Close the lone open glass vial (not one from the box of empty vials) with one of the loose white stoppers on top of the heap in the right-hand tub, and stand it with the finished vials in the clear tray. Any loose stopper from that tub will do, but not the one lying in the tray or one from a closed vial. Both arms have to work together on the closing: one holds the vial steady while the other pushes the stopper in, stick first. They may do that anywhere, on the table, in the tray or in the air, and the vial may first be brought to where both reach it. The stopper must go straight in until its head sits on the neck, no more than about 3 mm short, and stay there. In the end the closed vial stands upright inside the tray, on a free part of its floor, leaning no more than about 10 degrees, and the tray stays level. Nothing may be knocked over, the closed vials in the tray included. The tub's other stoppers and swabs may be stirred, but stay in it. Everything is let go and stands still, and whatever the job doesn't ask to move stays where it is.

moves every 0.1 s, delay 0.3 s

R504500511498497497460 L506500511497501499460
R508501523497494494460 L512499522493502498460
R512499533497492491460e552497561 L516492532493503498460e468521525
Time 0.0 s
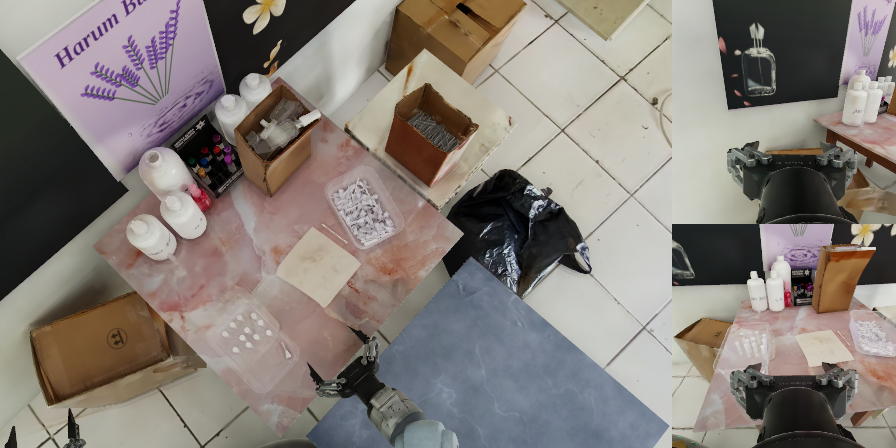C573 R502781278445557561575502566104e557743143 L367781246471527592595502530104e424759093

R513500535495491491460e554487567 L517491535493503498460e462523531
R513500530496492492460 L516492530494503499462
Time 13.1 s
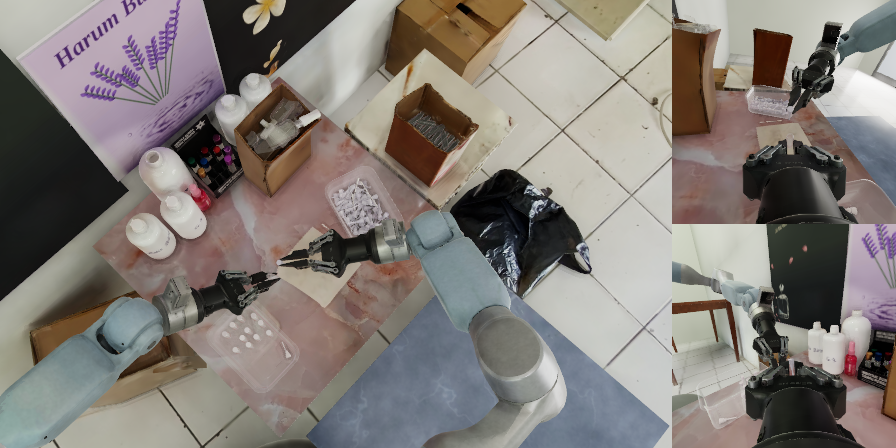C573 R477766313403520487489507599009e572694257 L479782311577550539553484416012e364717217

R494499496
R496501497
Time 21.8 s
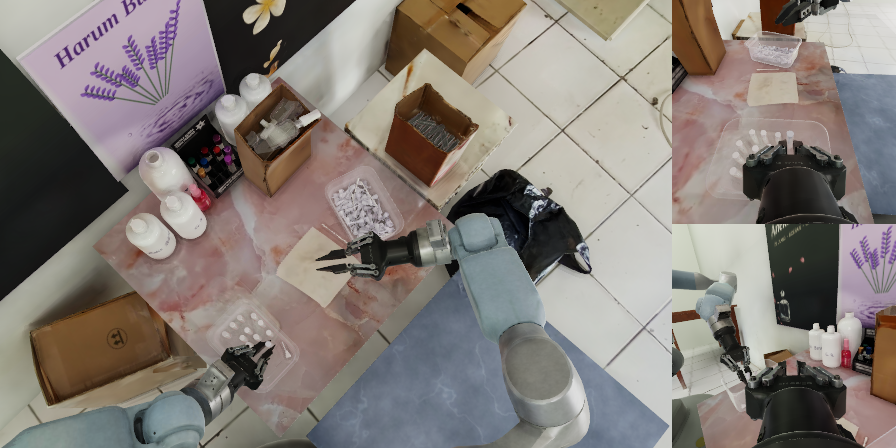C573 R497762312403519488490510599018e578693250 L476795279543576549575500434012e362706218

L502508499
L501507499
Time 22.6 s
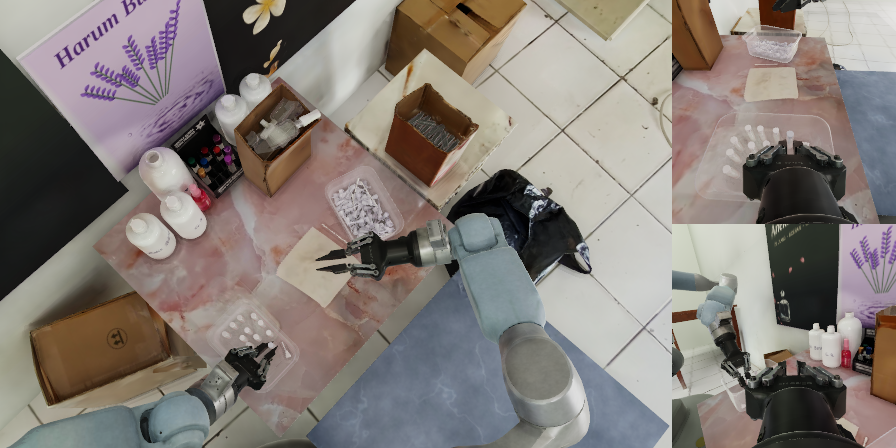C573 R497762312403519488490510599018e578693250 L476800279543576549575500434012e363709219

L501507499e500512497
L501507499
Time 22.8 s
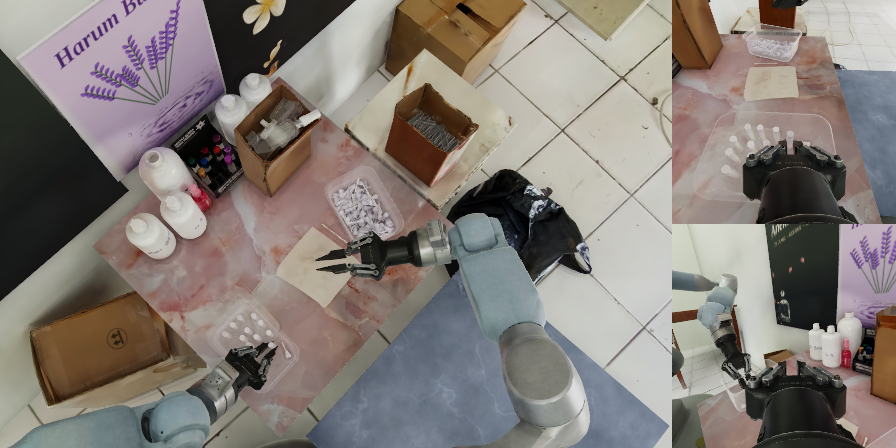C573 R497762312403519488490510599018e578693250 L476801278543576549575500434012e363710219

L500506500
L500505500
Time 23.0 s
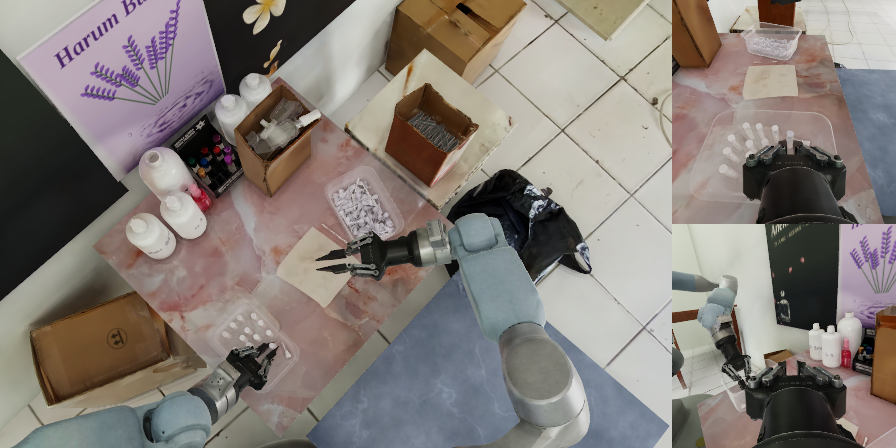C573 R497762312403519488490510599018e578693250 L477802278543576548575500434012e363711218

L500505499
L501504499
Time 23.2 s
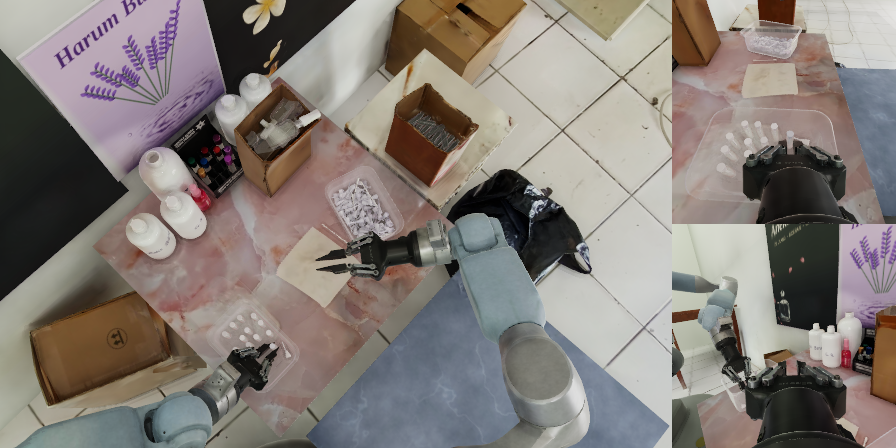C573 R497762312403519488490510599018e578693250 L477803279543576549575500434012e364712218

L501504499
L501504498
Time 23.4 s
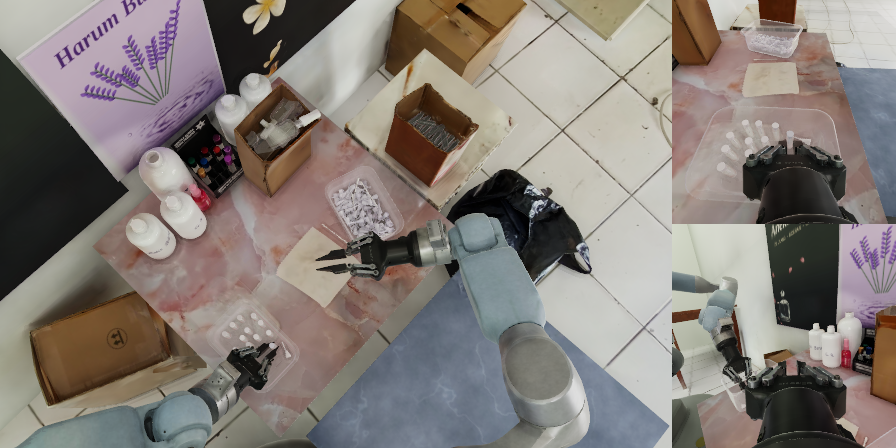C573 R497762312403519488490510599018e578693250 L476804279543576549575500434012e364713218

L500504498
L500500500
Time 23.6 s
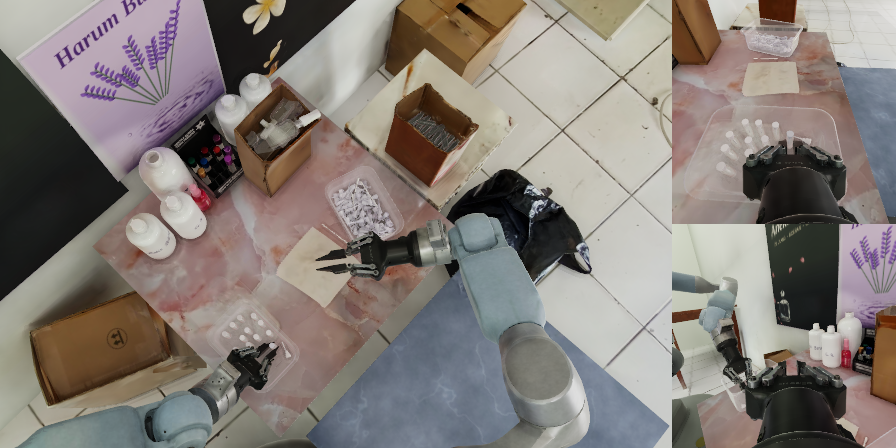C573 R497762312403519488490510599018e578693250 L477804279543576549575500434012e364713218

hold
hold
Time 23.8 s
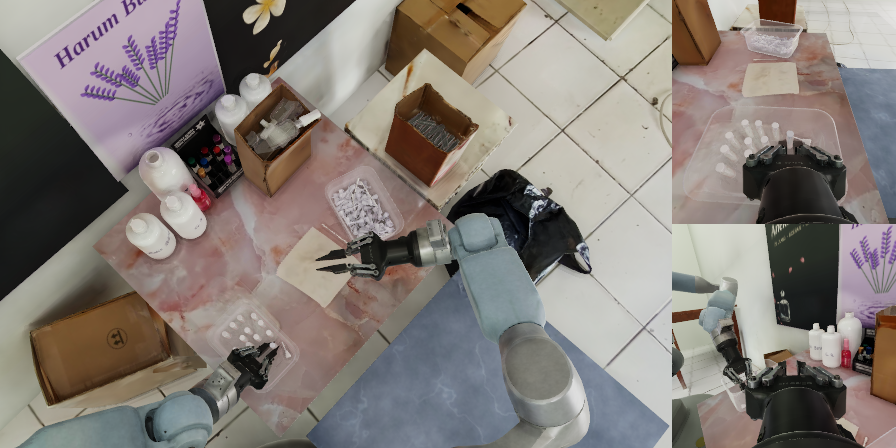C573 R497762312403519488490510599018e578693250 L477804279543576549575500434012e364713218

hold
hold
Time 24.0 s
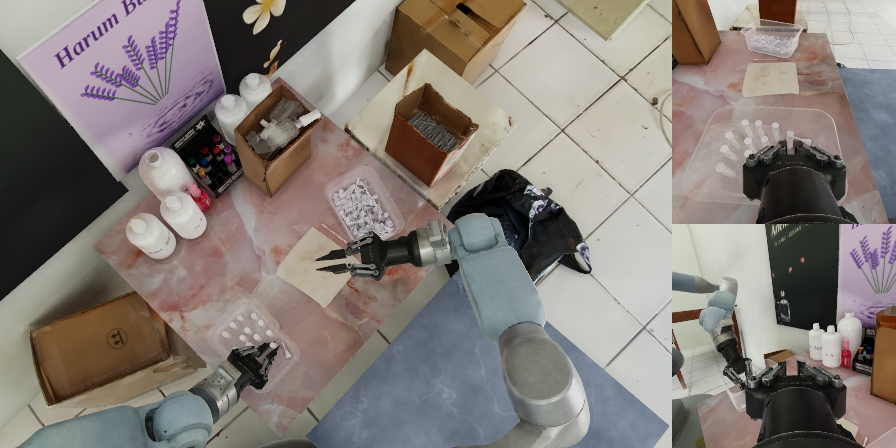C573 R497762312403519488490510599018e578693250 L477804279543576549575500434012e364713218

L500501500500500500514
L500501500500500500510
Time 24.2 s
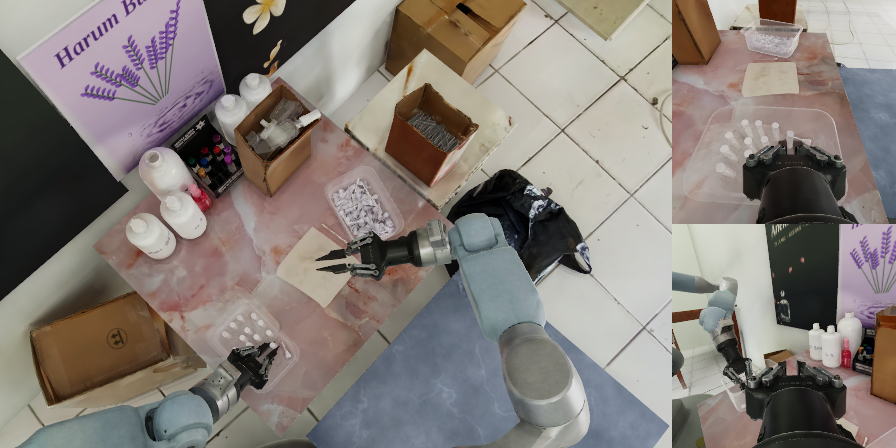C573 R497762312403519488490510599018e578693250 L477804279543576549575500434012e364713218

L500500500500500500508
hold
hold
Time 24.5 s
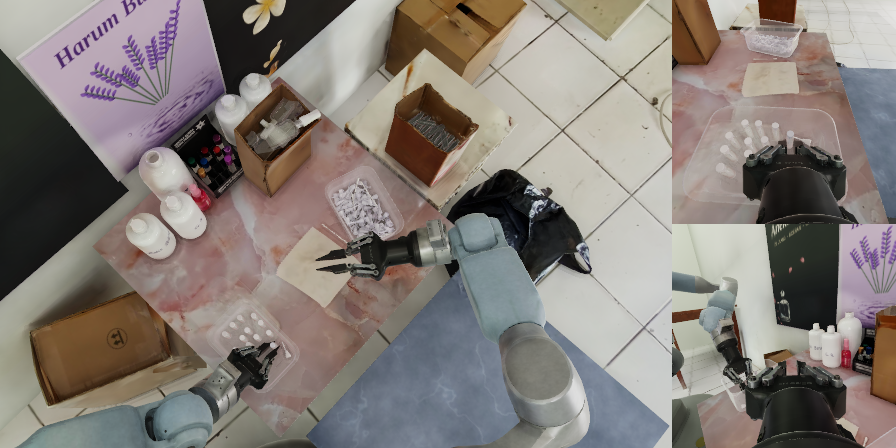C573 R497762312403519488490510599018e578693250 L477804279543576549575500434020e364713218

hold
hold
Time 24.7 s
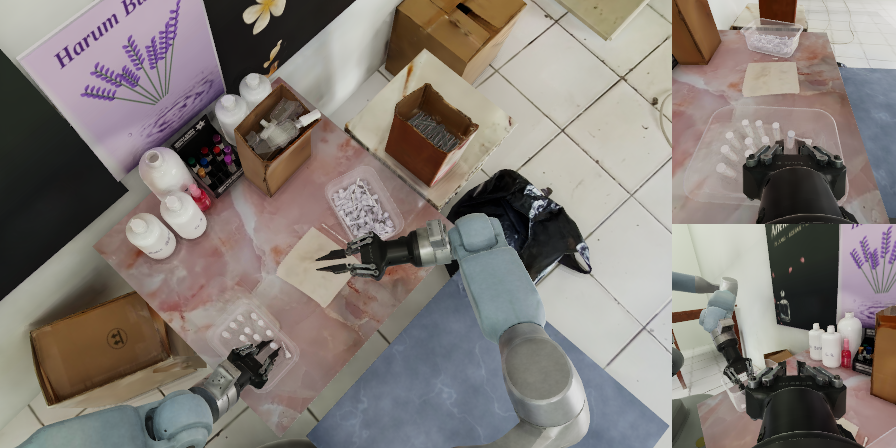C573 R497762312403519488490510599018e578693250 L477805279543576549575500434021e364713218

L498493498
L497486496
L496478496
L496475497
L496466497
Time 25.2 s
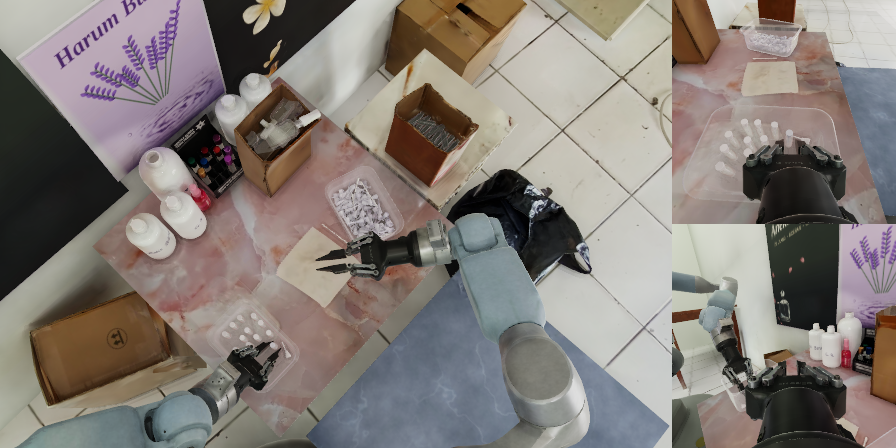C573 R497762312403519488490510599018e578693250 L476803278543576548575499434021e363712218

L495458496
L496451497
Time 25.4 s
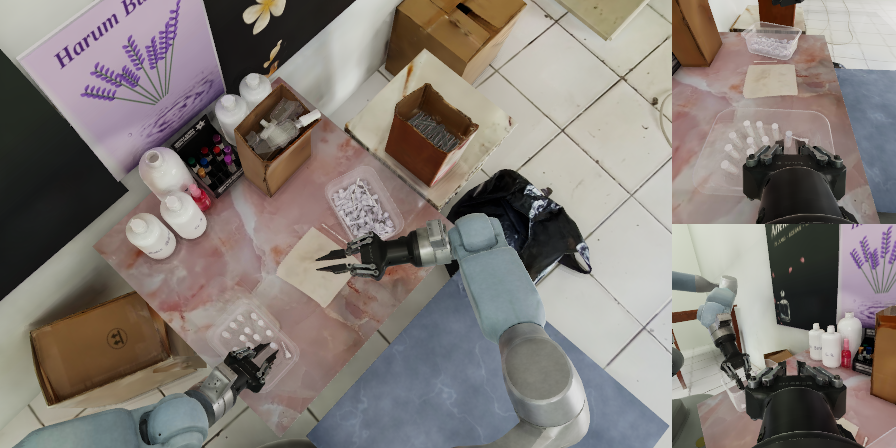C573 R497762312403519488490510599018e578693250 L476798277543576548575499434021e361709217

L495450496
L496456497
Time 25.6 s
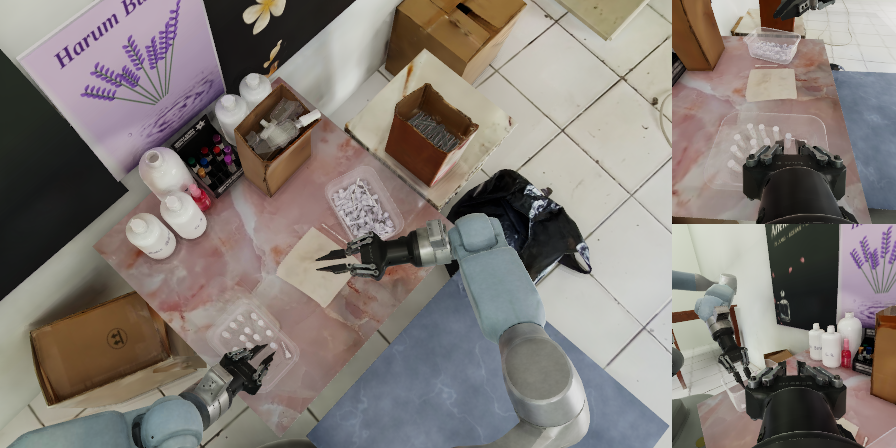C573 R497762312403519488490510599018e578693250 L474791276543577548575499434021e359705216

L497462498
L498479499e498478499
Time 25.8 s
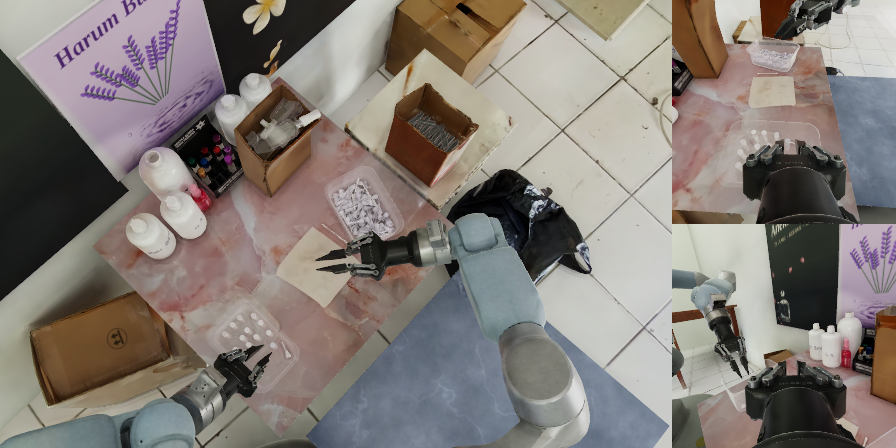C573 R497762312403519488490510599018e578693250 L473782274543577548575499434021e357701215

L499491501e500485500
hold
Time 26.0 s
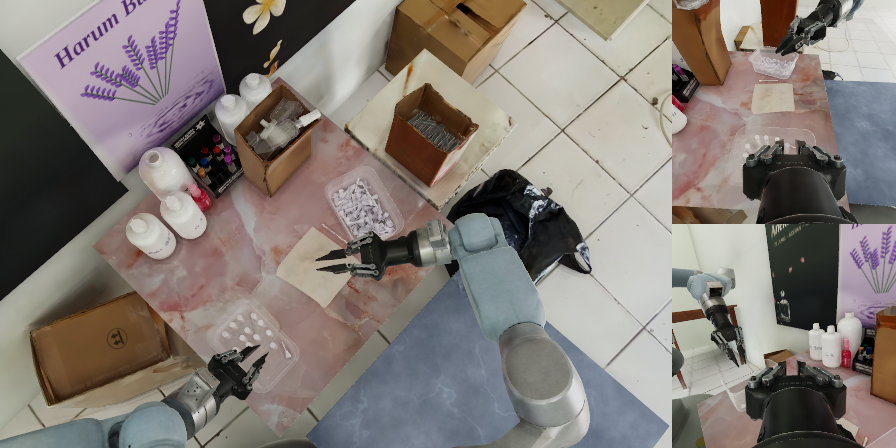C573 R497762312403519488490510599018e578693250 L473774274543577548575499434021e356696214

hold
hold
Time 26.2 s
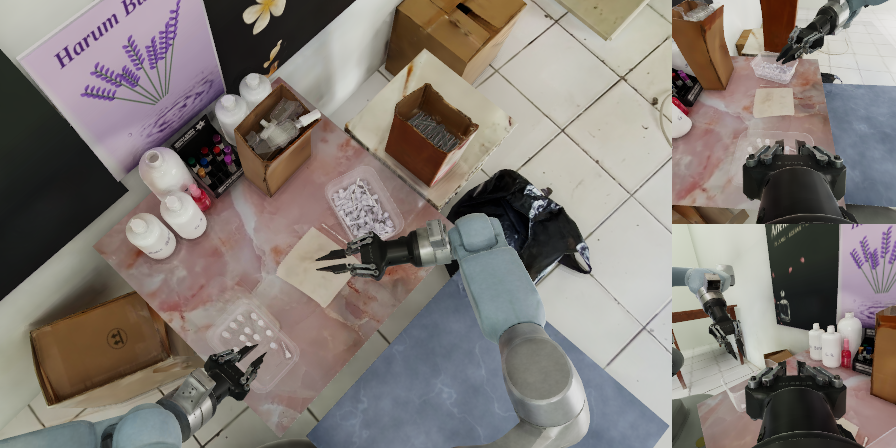C573 R497762312403519488490510599018e578693250 L472772274543576549575500434021e355693214

hold
hold
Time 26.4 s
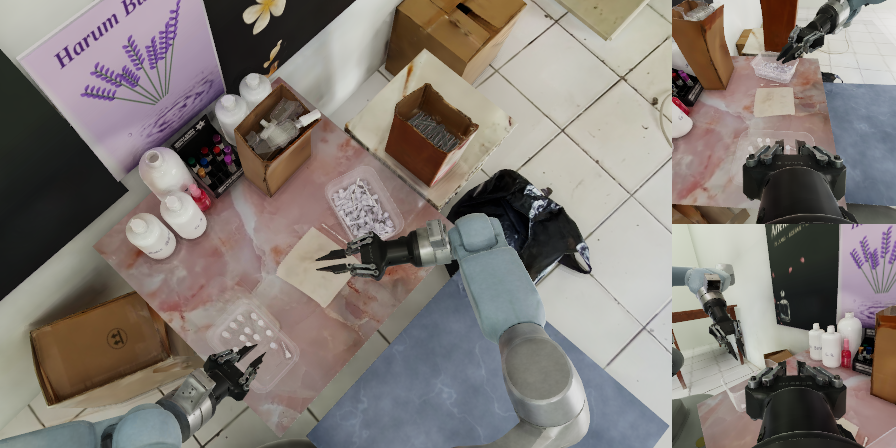C573 R497762312403519488490510599018e578693250 L472772274543576549575500434021e355693214

hold
hold
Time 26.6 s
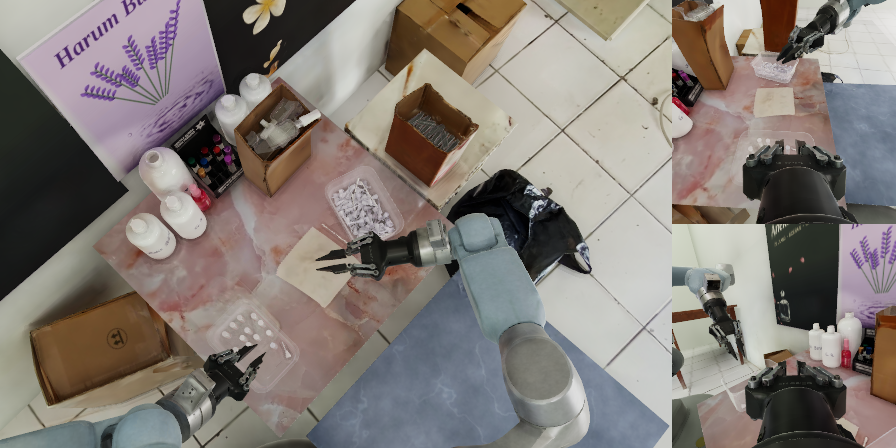C573 R497762312403519488490510599018e578693250 L472772274543576549575500434021e355693214

hold
hold
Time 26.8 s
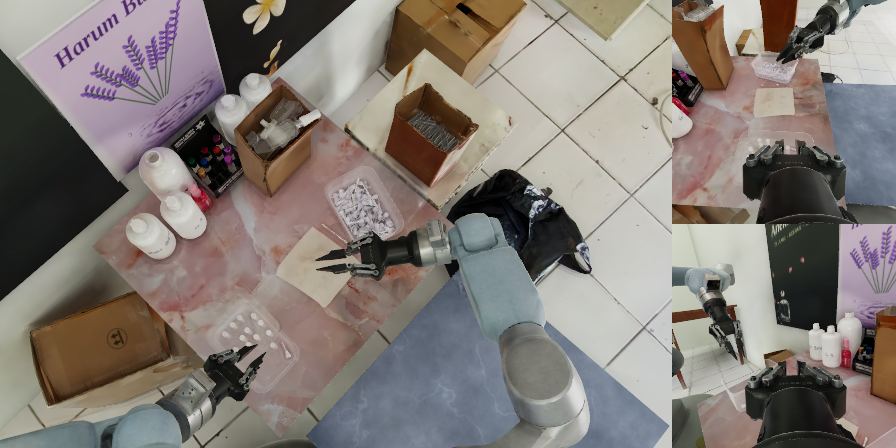C573 R497762312403519488490510599018e578693250 L472772274543576549575500434021e355693214

hold
hold
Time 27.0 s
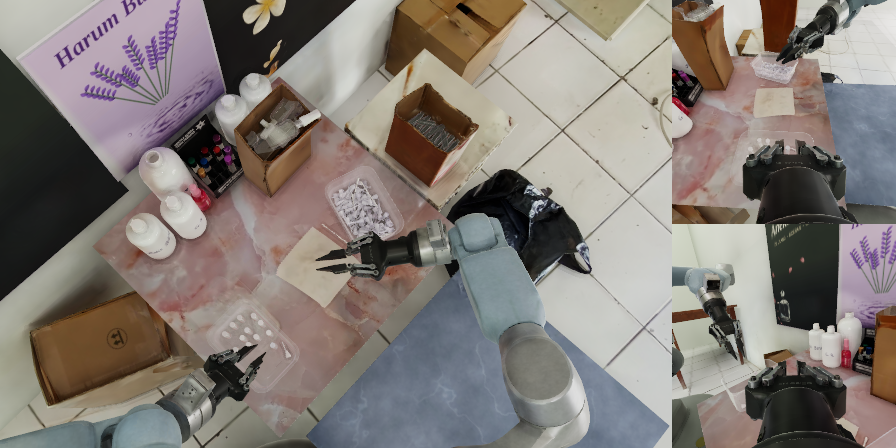C573 R497762312403519488490510599018e578693250 L472772274543576549575500434021e355693214

hold
hold
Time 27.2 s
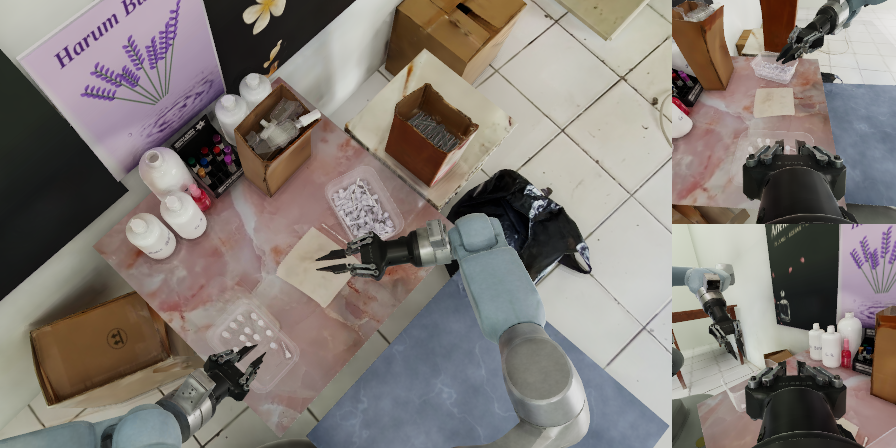C573 R497762312403519488490510599018e578693250 L472772274543576549575500434021e355693214

hold
hold
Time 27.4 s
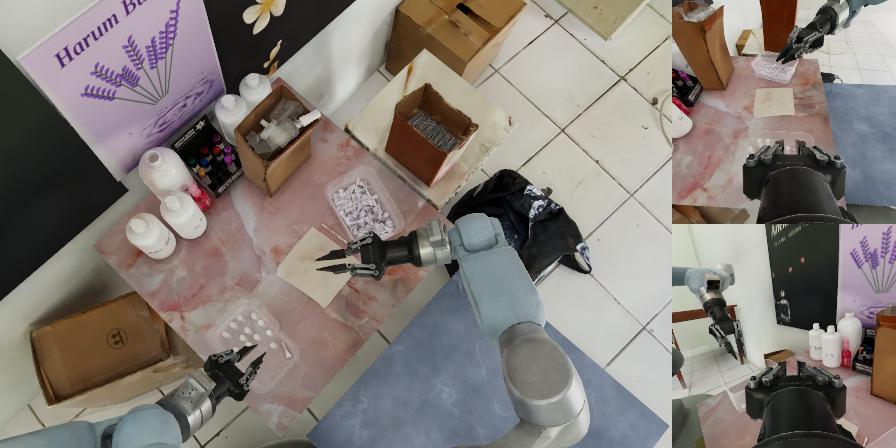C573 R497762312403519488490510599018e578693250 L472772274543576549575500434021e355693214

done
